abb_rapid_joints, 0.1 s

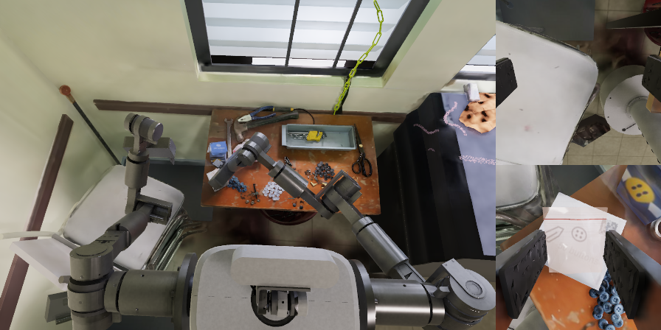R joints 157 -116 -139 -46 43 83 1, 447 189 102, 15 37 -92, 83 -55 -9, 41. L joints -120 -88 104 -109 -12 136 -21, 482 424 149, 2 0 -100, 1 -100 0, 94. Camera 14 54 1251, 39 1 -92, 4 -100 0
T_ROB_R: MoveAbsJ [156.8,-115.7,-139.1,-45.9,42.6,82.9,0.8], vmax, fine, tool0;
T_ROB_R: g_MoveTo 40.8;
T_ROB_L: MoveAbsJ [-119.6,-88.1,104.1,-109.0,-11.8,135.6,-20.9], vmax, fine, tool0;
T_ROB_L: g_MoveTo 93.9;

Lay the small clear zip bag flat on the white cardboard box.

T_ROB_R: MoveAbsJ [156.5,-115.3,-139.9,-45.7,43.6,81.5,0.2], vmax, fine, tool0;
T_ROB_R: g_MoveTo 37.1;
T_ROB_L: MoveAbsJ [-119.9,-88.0,104.1,-108.6,-11.8,135.5,-20.8], vmax, fine, tool0;
